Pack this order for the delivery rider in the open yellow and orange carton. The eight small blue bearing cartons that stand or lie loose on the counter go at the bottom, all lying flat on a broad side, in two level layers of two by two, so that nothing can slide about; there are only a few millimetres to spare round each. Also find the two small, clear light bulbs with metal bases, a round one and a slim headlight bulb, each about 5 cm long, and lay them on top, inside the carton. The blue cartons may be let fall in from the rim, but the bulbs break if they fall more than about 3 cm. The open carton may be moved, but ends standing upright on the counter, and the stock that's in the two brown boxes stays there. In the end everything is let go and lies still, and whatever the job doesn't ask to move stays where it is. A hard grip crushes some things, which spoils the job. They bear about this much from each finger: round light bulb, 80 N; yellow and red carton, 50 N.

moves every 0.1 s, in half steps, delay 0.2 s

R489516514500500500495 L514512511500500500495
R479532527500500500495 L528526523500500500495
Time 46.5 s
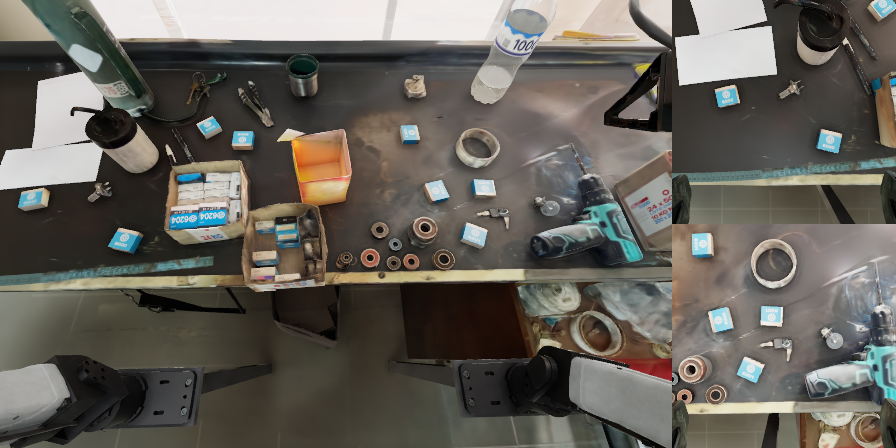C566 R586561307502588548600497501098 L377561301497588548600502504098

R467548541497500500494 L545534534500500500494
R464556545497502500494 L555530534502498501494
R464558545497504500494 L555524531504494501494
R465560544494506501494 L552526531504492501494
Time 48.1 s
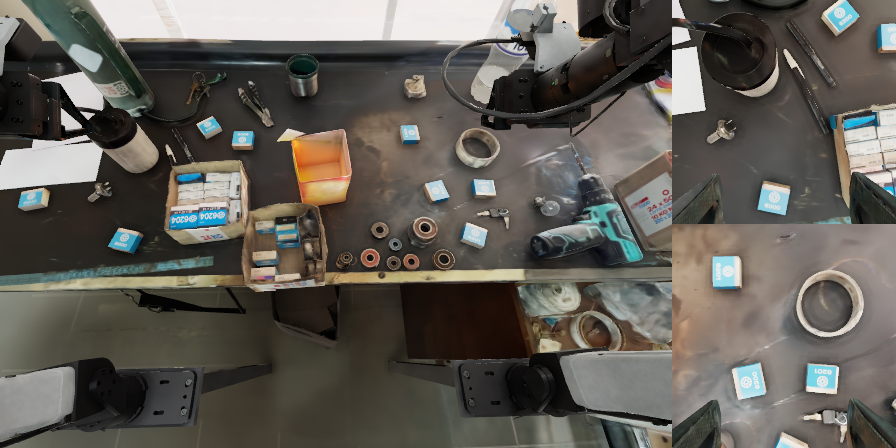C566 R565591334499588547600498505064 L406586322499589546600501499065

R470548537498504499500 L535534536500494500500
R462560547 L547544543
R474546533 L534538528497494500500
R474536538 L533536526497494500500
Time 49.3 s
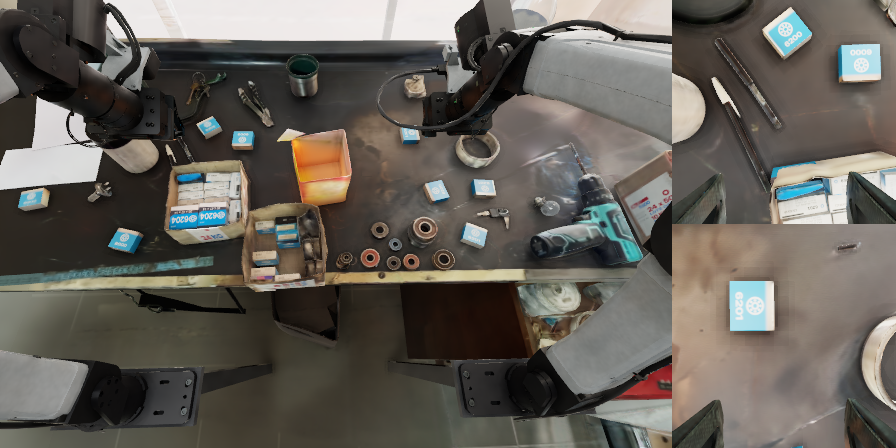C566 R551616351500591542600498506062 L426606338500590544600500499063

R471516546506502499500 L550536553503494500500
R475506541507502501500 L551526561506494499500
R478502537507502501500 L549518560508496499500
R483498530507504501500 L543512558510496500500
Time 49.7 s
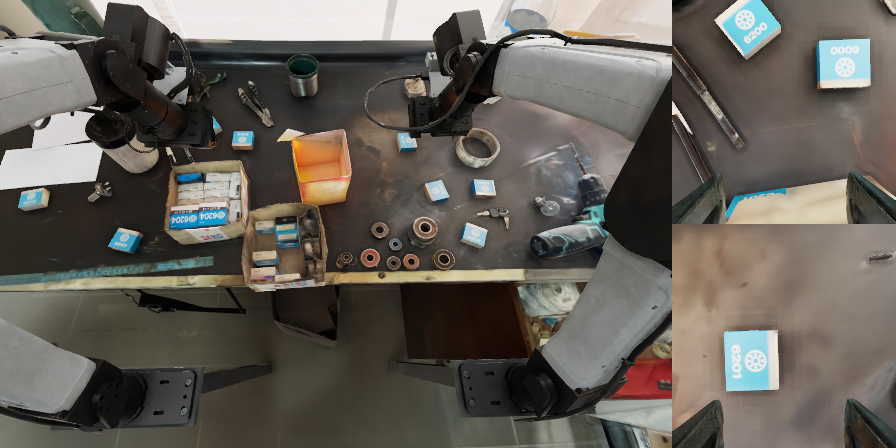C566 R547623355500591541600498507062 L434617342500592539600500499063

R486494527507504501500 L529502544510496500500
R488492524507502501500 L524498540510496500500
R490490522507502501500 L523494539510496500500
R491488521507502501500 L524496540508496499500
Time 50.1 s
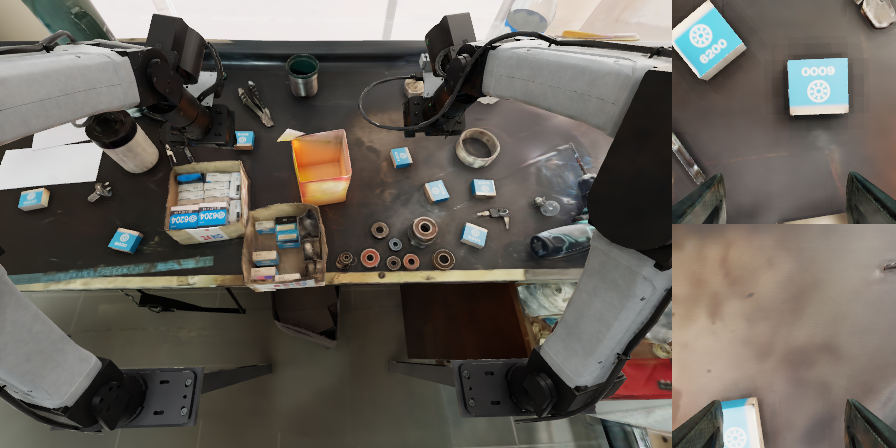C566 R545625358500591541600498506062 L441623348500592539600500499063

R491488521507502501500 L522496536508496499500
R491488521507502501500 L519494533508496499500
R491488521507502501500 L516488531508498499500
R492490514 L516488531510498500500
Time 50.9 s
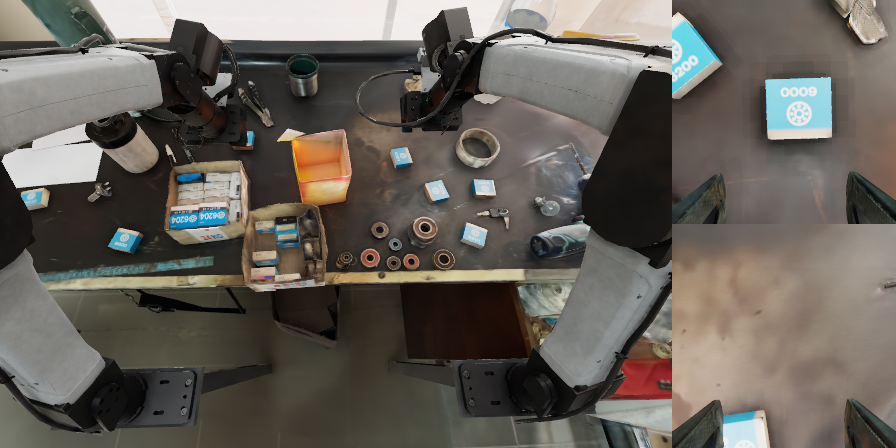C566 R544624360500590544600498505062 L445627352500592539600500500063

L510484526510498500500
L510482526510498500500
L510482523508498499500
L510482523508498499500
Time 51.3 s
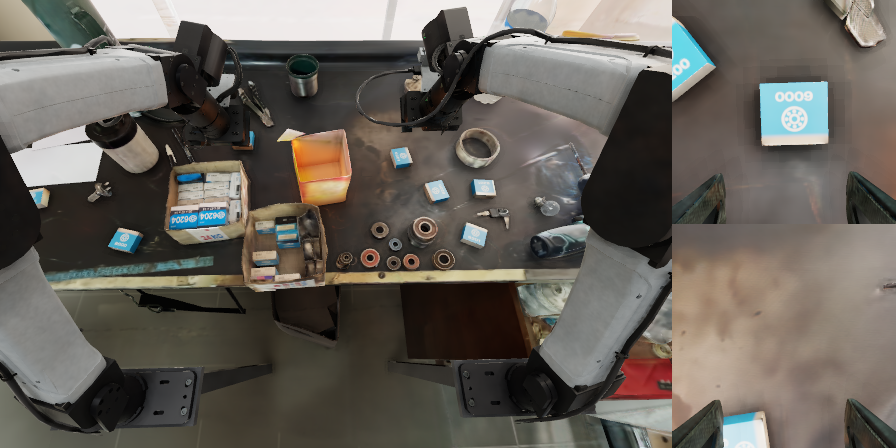C566 R544624360500590544600498505062 L446628352500592539600500500063

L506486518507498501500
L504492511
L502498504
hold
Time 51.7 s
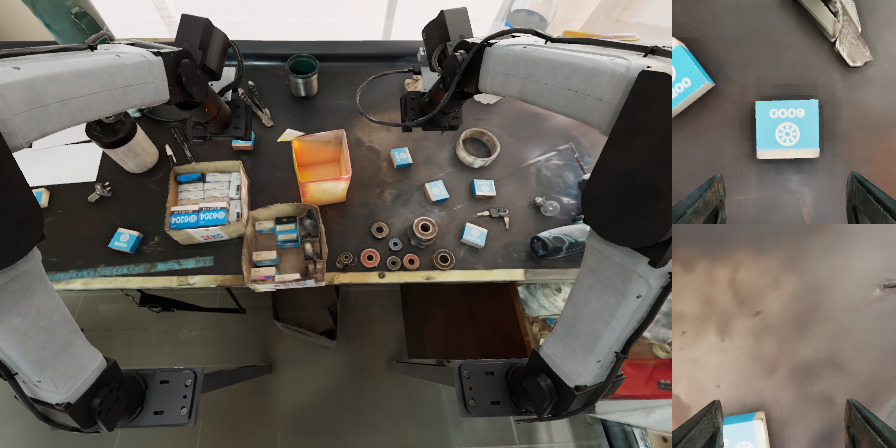C566 R544624360500590544600498505062 L447626355500591542600500501063

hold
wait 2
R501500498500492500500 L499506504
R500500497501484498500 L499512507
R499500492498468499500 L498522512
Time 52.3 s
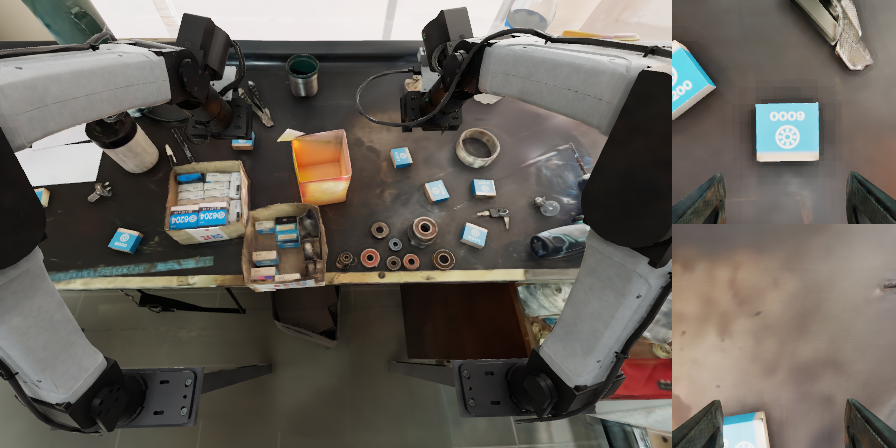C566 R544624361500590544600498505062 L447626355499590543600501501063

R500502484498458499500 L497530513
R499504479497448500500 L497534516
R503504477497444500500 L495536516
R506502474496442499500 L495532516
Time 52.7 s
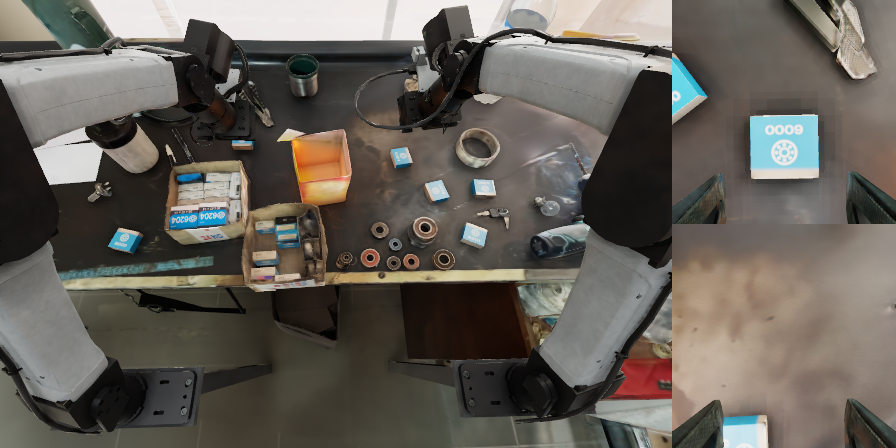C566 R542623361495589545598496518062 L448629358499590543600500501063

R501498473497440500500 L493530515
R498496470497438500500 L492524514
R498496470496438502500 L493520512
R498494473497438503500 L492514509
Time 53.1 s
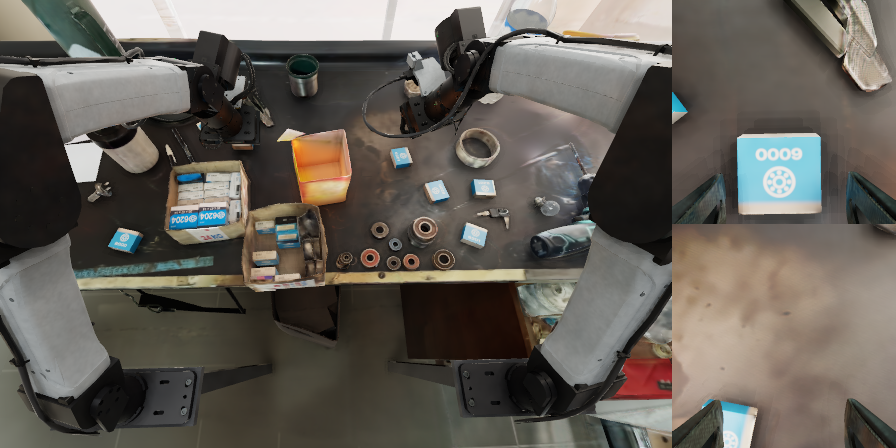C566 R543624360485590542590495543062 L448635360499590543600501501063

R498490480500438503500 L492510507
R496488486502436504500 L492506504
R496496486501436506500 L490504502
R497502485499438504500 L490502502
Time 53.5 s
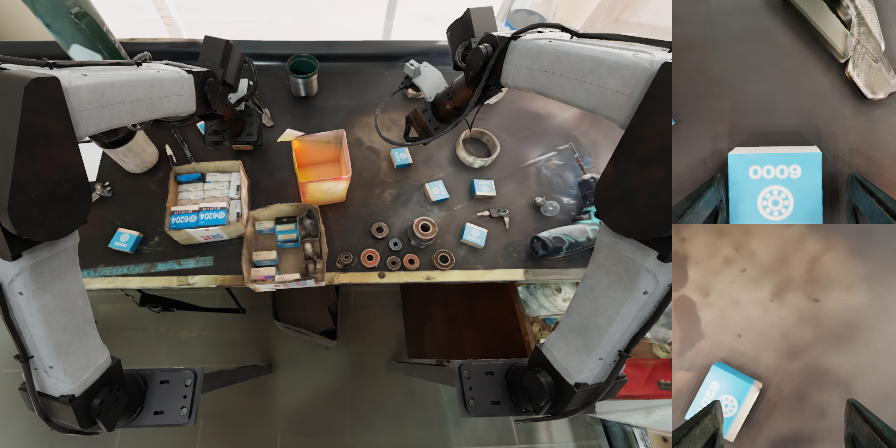C566 R543623357475591534575495566062 L449637361499590543600501501063

R495504483499438504500 L492502501
R494500485501438506500 L492502501
R496498486502438507500 L492502501
R497498485502438507500 L492502501
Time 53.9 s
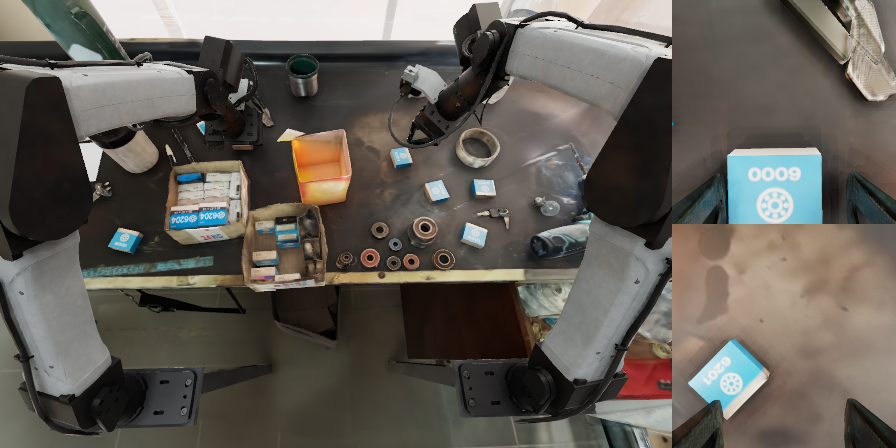C566 R543623355467591524552496585062 L449637362499590543600501501063

R498500486502438507500 L492502501
R498500486502440507500 L492502501
R498500486502440507500
R498500486501442508500
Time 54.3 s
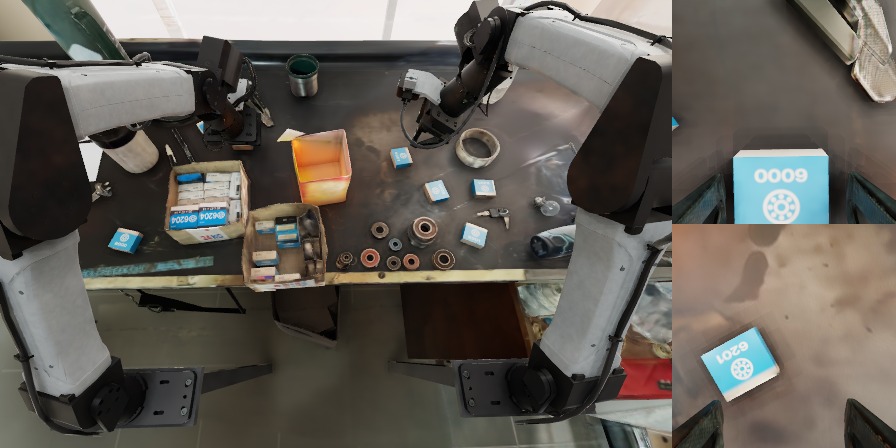C566 R543623354462592513526497597062 L448637362499590543600501501063

R497500488502446510500
R499500489502454510500
R500500487501460508500
R502498488501468508500
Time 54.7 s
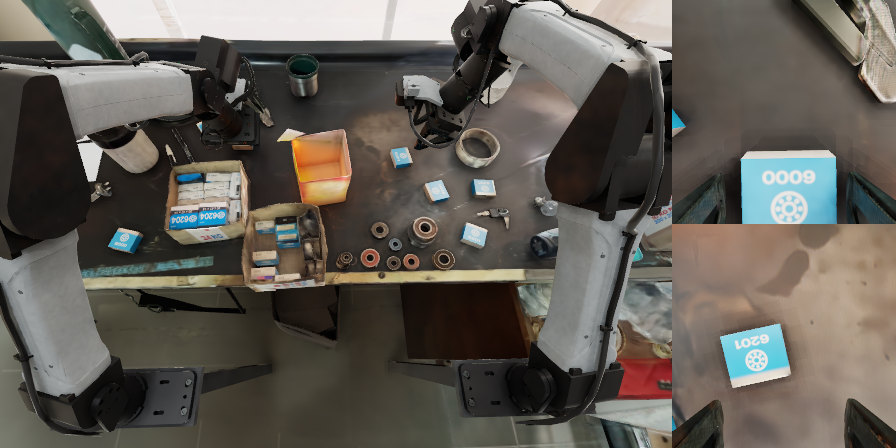C566 R543623353460592502499497600062 L447637362498590543600501501063

R502500488501476508500
R502500488498484509500
R502500488497492507500
R500502490494496508500
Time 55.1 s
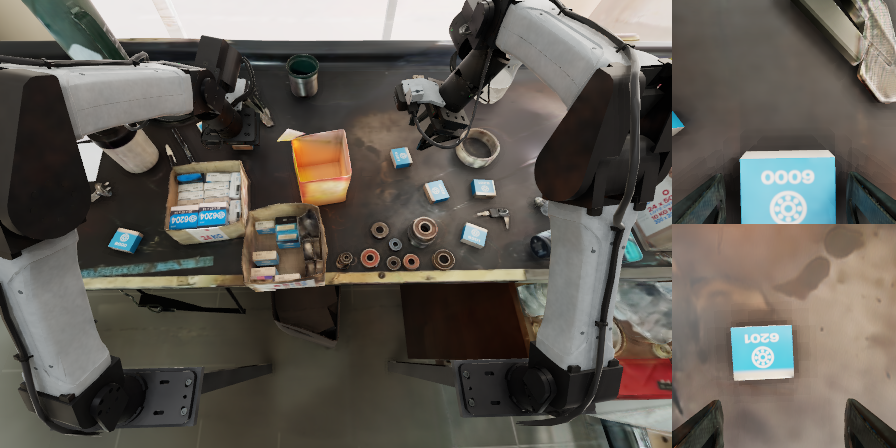C566 R543623352460592498484495599062 L447637362499590543600501501063

R500502490494498508500
R502502491494498508500
R501502493495500506500
R501500496
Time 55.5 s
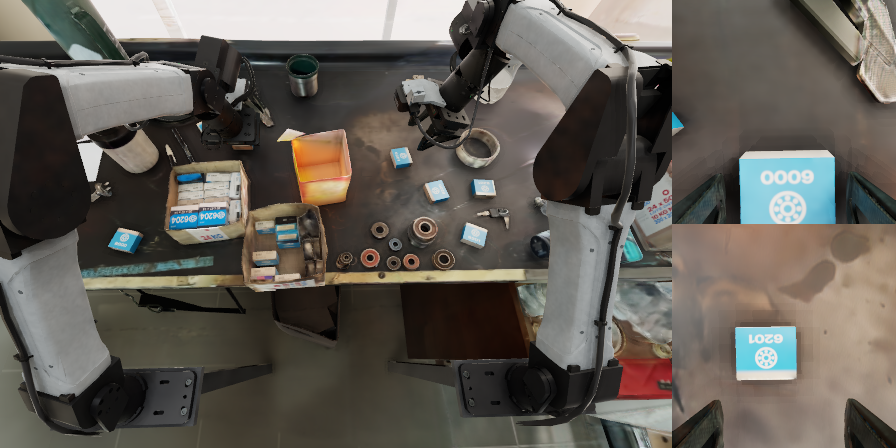C566 R543623352459591496481495598062 L447637362499590543600501501063

hold
hold
hold
hold
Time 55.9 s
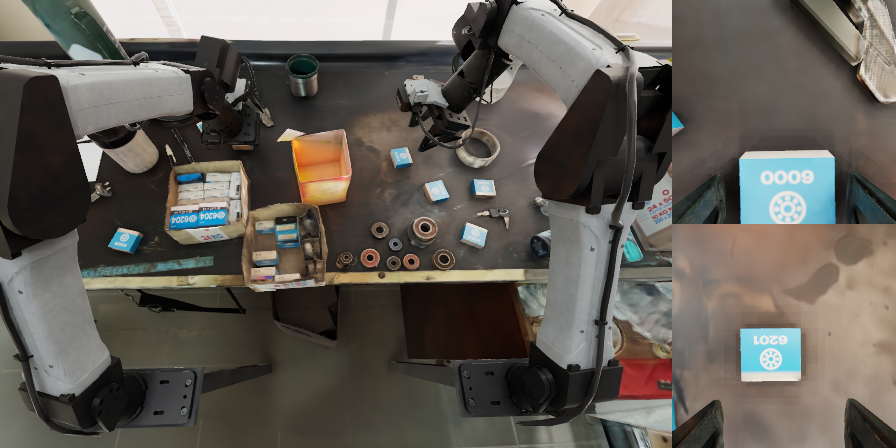C566 R543623351457590495481496598062 L447637362499590543600501501063

hold
R491522495 L501500498501498498492
R483540492 L501500498501498498492
R483542486 L501502496500498500484
R482534481 L499502494497498500484
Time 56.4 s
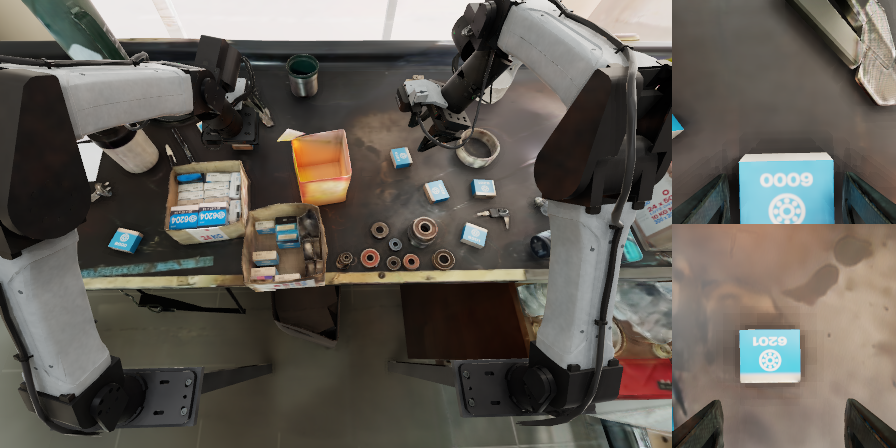C566 R543624351456590495481496598062 L447637362499590544600501501057

R477526484 L499502494497498500484
R475524483 L499502494498500499484
R476516486 L499502494500500500484
R480510489 L499502494499498502484
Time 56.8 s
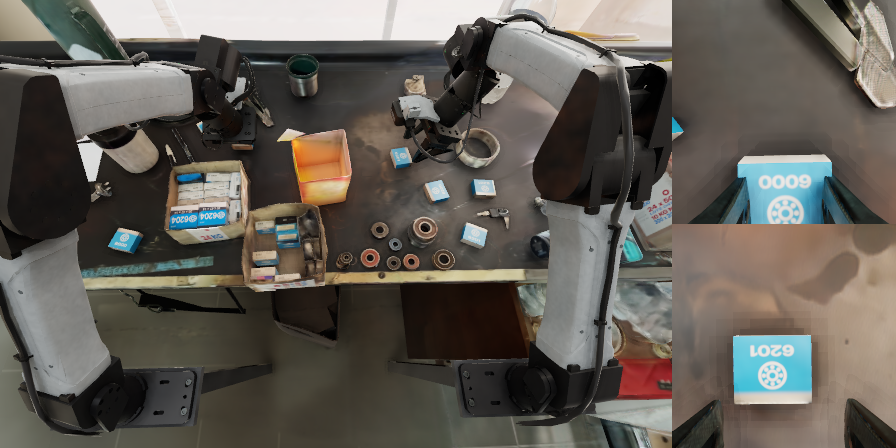C566 R542632350456590494481497598062 L447637362499590544600500501037

R483504489 L499502494499498502492
R485504490 L499502494500500500492
R483504489 L501502496498500499492
R483506489 L499502494
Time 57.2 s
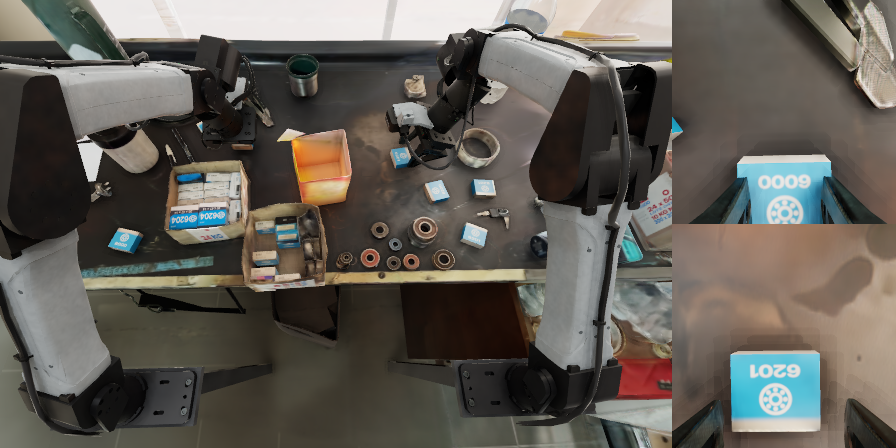C566 R540635349457590494481498598062 L447637362499590544600500501037

R483504489 L499502494
R485498490 L499502494
R486494492 L498502496
R488494493 L498502496
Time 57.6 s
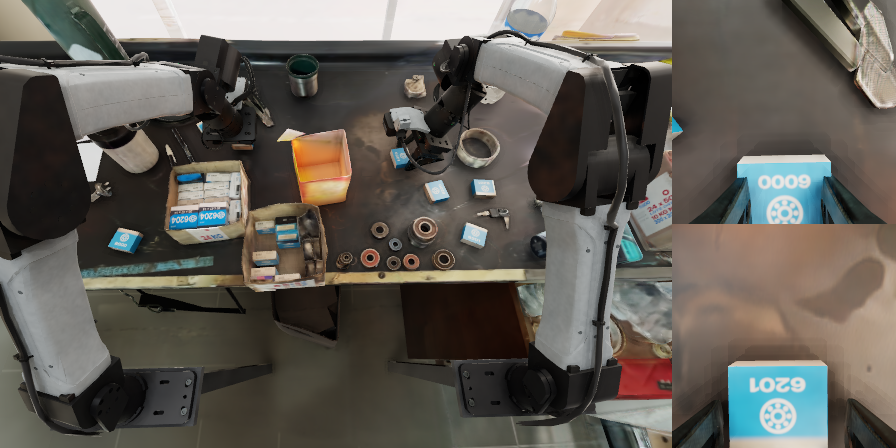C566 R539637349457590494481498598062 L447637362499590544600500501037

R488494493 L498502496
R488494493 L498502496
R489494491
R493494492
R498494496
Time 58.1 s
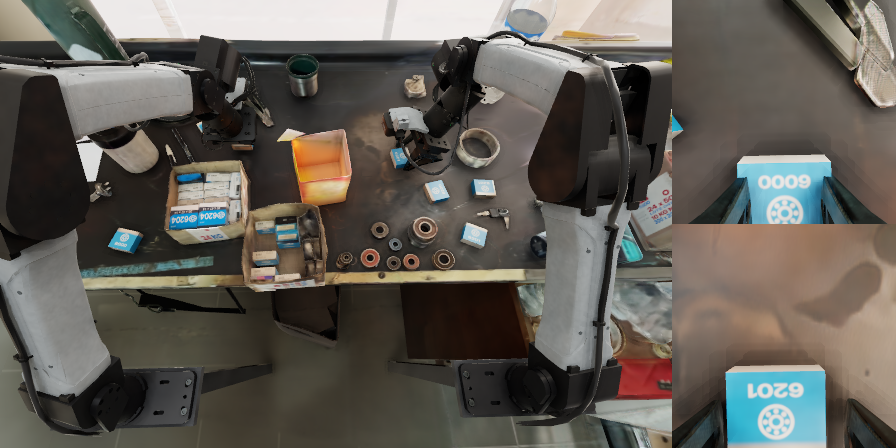C566 R538637349456590494482498598062 L447637362499590544600500501037

R502494501
R503496503
R503496503
R503496503
R503496503
R503496503
R503496503
R502496504
R502496504
R502496504503500500492
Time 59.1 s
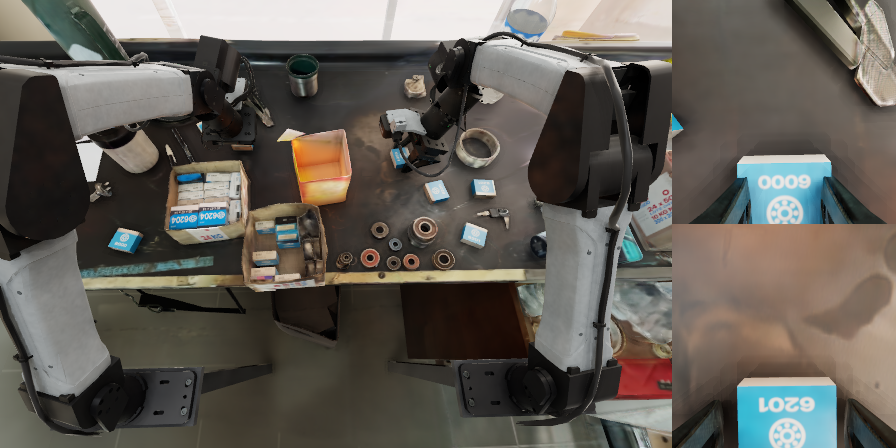C566 R537637347457590493482498598062 L447637362499590544600500501037

R500496503503500500492
R500496503502500501484
R500496500500500500484
R500498500500500500484
R499498502500500500484
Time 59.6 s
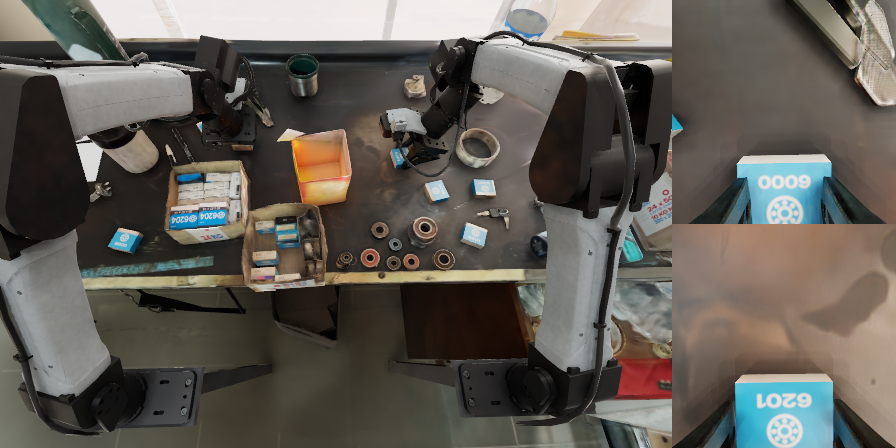C566 R538637348457590494482497598045 L447637362499590544600500501037

R499498502499500502484
R499498502499500502484
R497498503502500501492
R497498503502500501492
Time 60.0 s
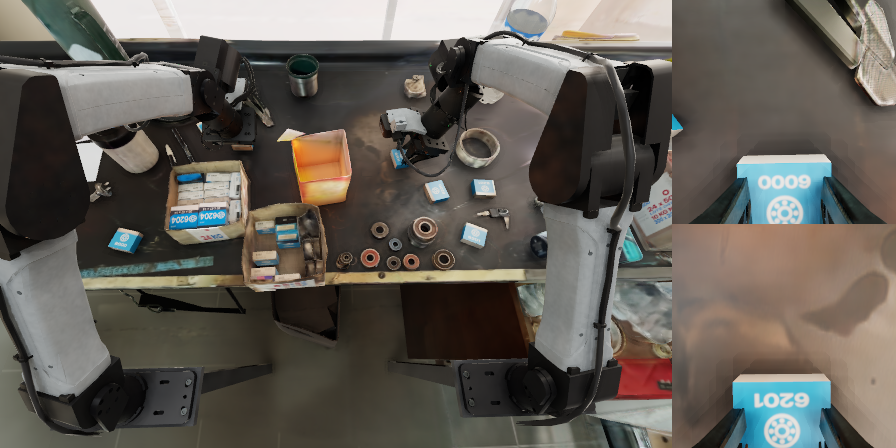C566 R538637348457590494482497598036 L447637362499590544600500501037

R499498502502500501492
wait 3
R488480496499500502507
R479462491
R460428486
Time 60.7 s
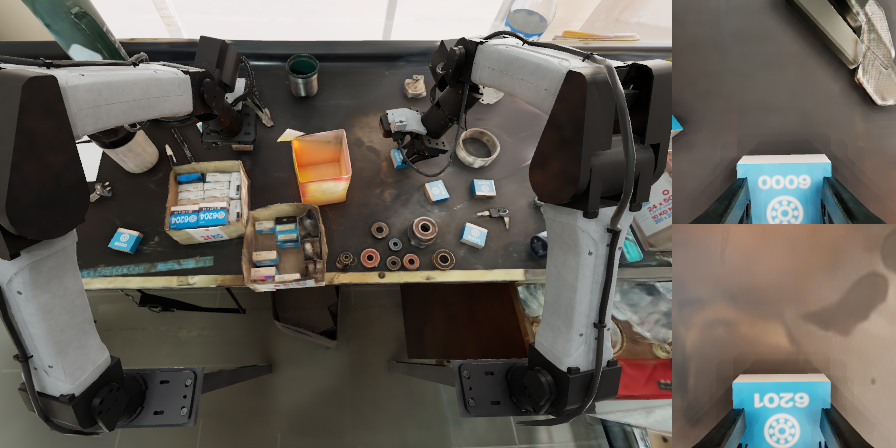C566 R538637348457590494482497598036 L447637362499590544600500501037

R443400485
R430380485509500502500
R427378482507502503500
R426388477504504501500
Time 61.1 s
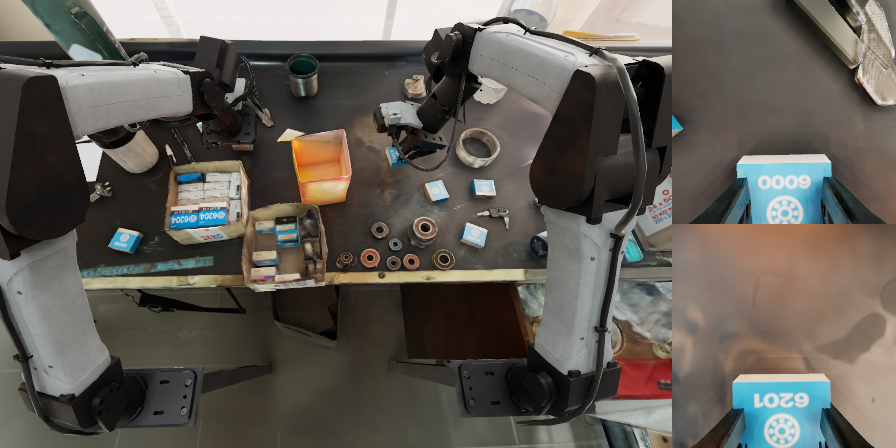C566 R532627344458590492481500598036 L447637362499590544600500501037

R424398473502506501500
R417412466502506501500
R412418463502508501500
R413442461501508498500
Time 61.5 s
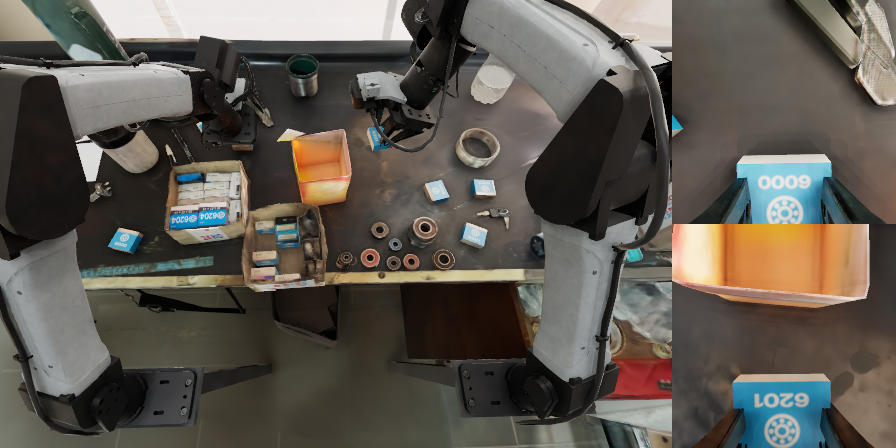C566 R520609339457590493480498598036 L447637362499590544600500501037

R419462463501508498500
R431480468500508497500
R439502471500510497500
R445514479501508498500
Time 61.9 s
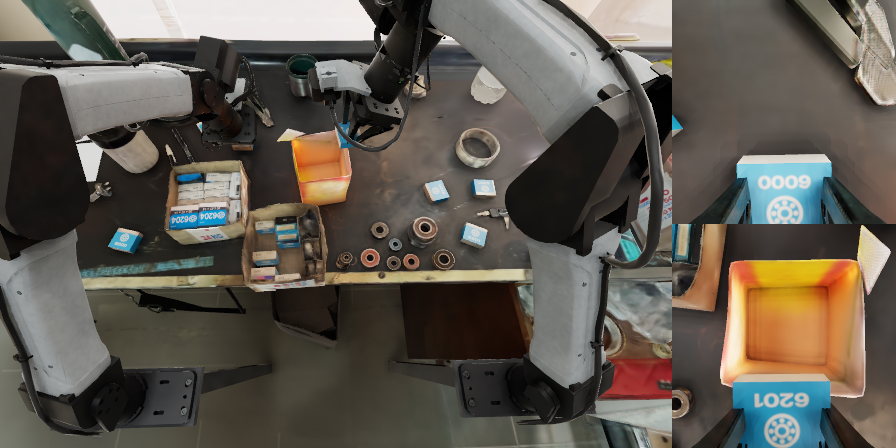C566 R504601332457590493480497598036 L447637362499590544600500501037

R454524481500508497500
R473524483497506495500
R483528489497506495500
R487532494498506496500
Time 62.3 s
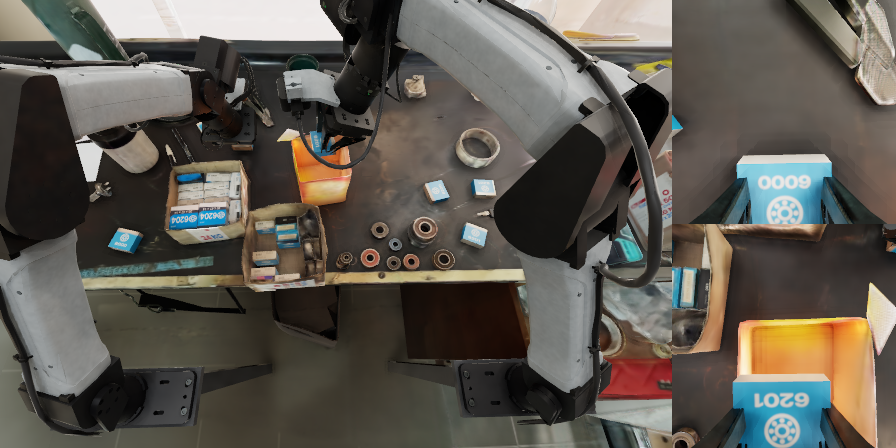C566 R494602328456589495482496598036 L447637362500590544600500501037

R489536494499504494500
R489530491
R491524492
R495518493
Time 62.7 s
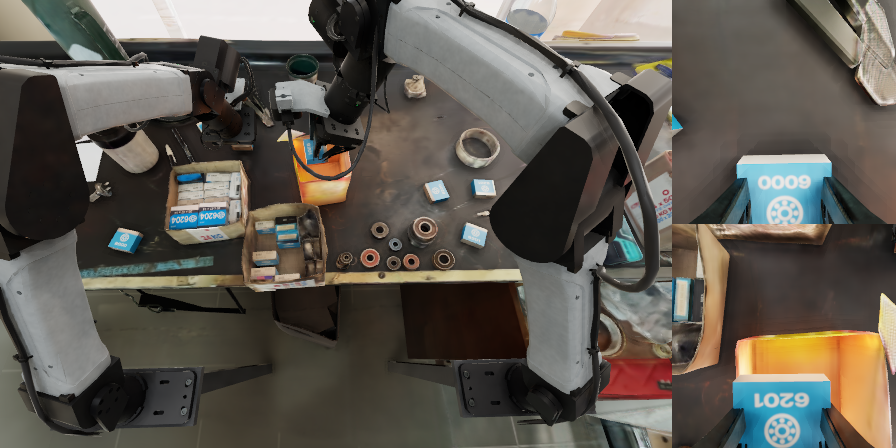C566 R492606327456590495483497599036 L447637362500590544600500501037

R498518496
R497518497
R495520496
R497518495
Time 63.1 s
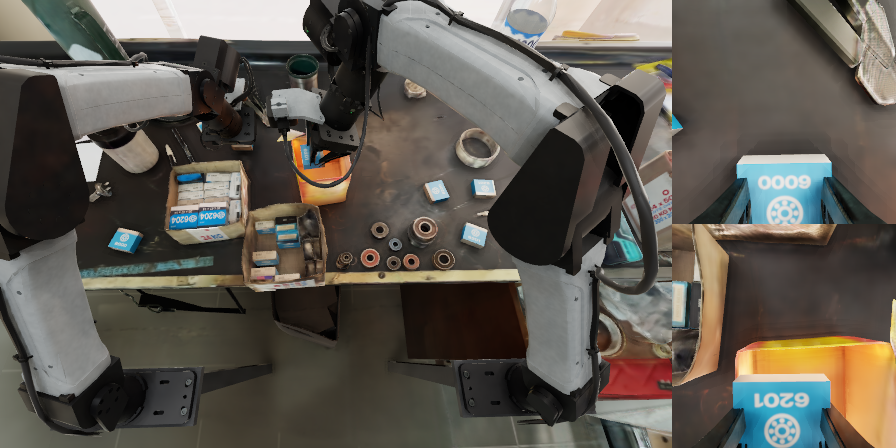C566 R490608326456590495484497599036 L447637362500590543600500501037

R499516494
R500510497
R501508498
R501508498
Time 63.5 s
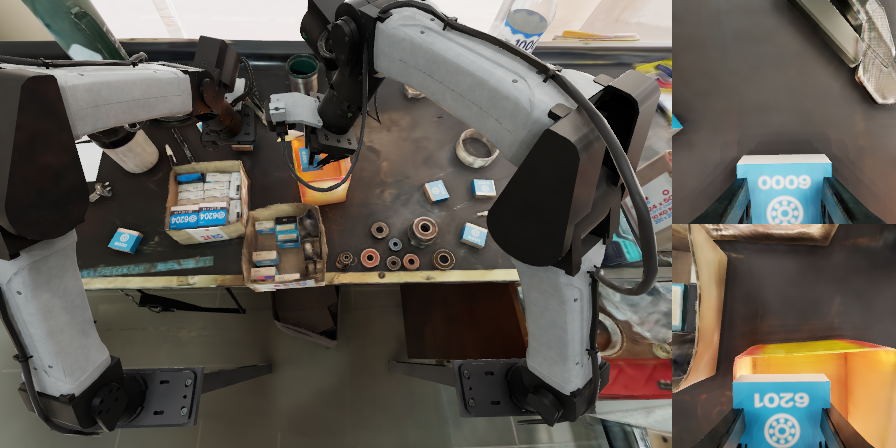C566 R490609326456590495484497599036 L447637362500590543600500501037

R501508498
R501506498
hold
hold
hold
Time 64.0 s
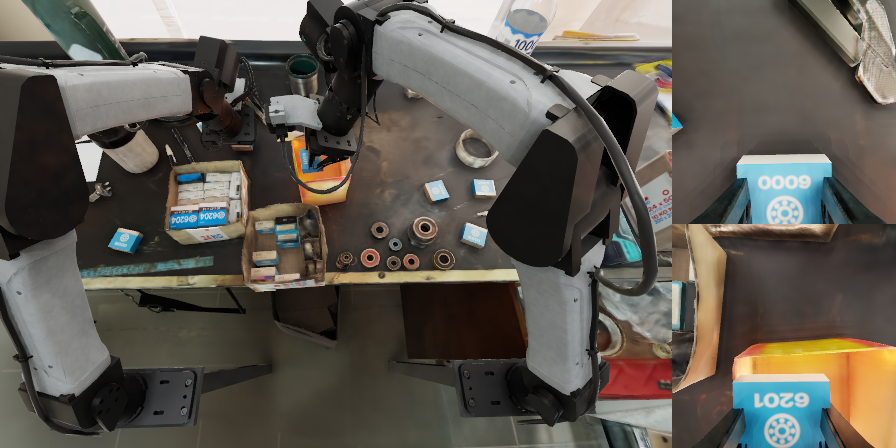C566 R490610326457590496484497599036 L447637362500590543600500501037

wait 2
R497504497
R494510495499502502500
R494512495
R497510495
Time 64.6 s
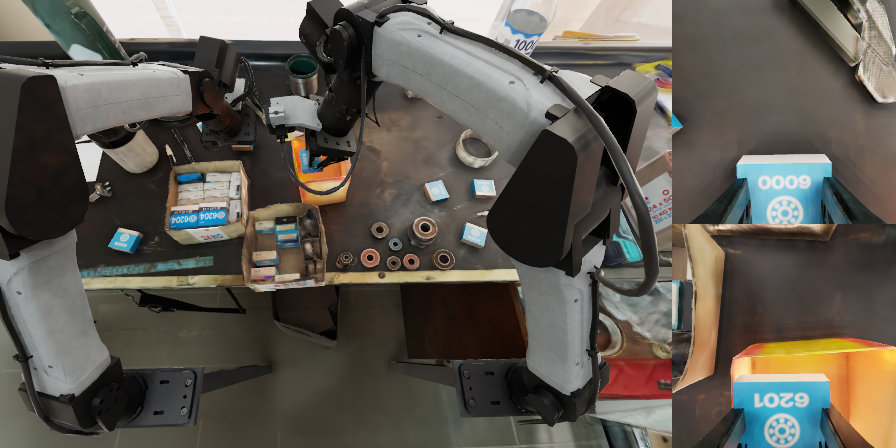C566 R489611326457590496484497599036 L447637362500590543600500501037

R497508497
R498506499
hold
hold
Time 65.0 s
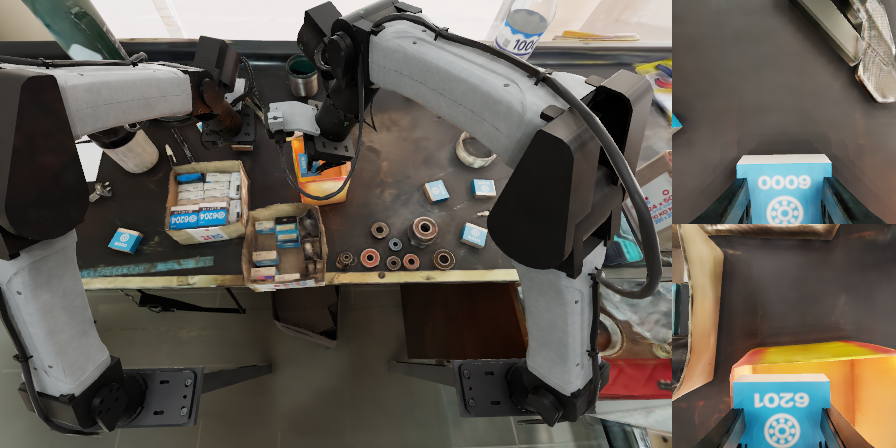C566 R489613325457590496485497599036 L447637362500590543600500501037

hold
hold
R498500499499502502540
R498500499499502502540
R500500497500502500540
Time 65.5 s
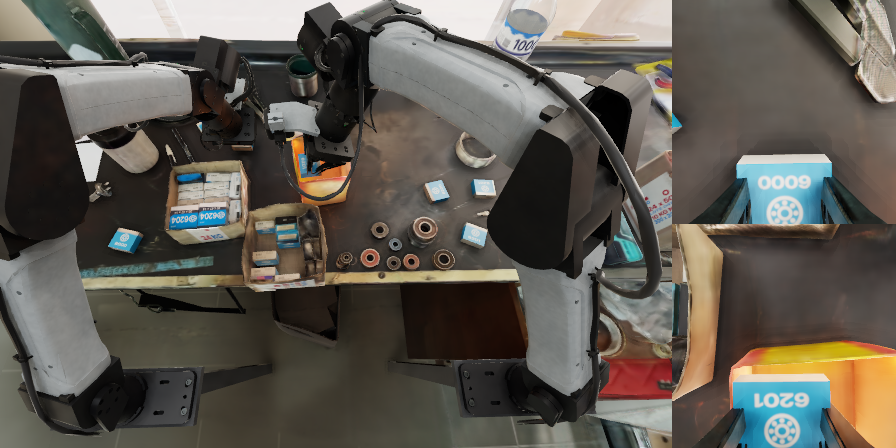C566 R489613325457590496485497599046 L447637362500590543600500501037

R500500497500500500523
R500500497500500500512
hold
hold
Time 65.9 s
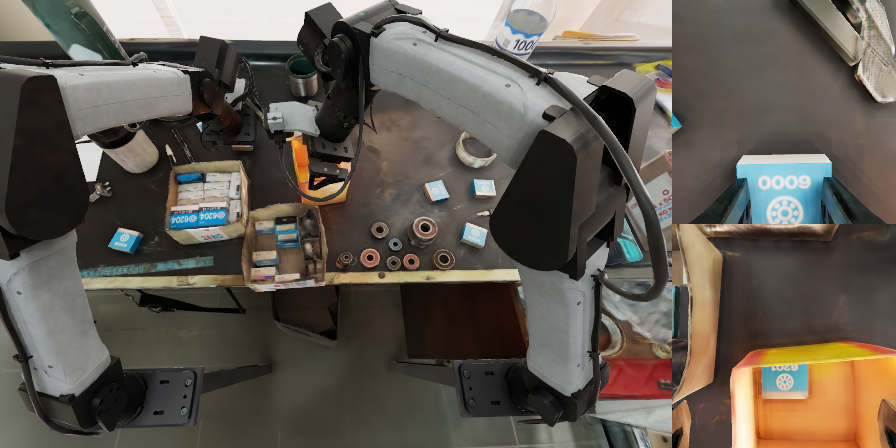C566 R489613325457590497486497599096 L447637362500590543600500501037

hold
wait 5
R514482501500500500495 L511480493502500501507
R528464500500500500495 L520460488
R544458497500510500494 L531436481502502501500
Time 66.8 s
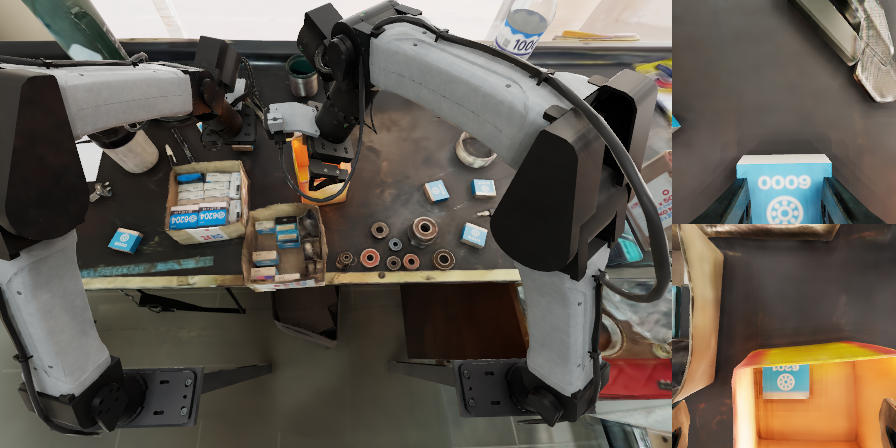C566 R489613325457590497486497599096 L448637362500590543600500501037

R553462494502520501494 L545410479503504500500
R561474498500528500494 L556390488510506498500
R568490495498538499494 L562368503519520495500
R572504494497546497494 L562352509525534492500
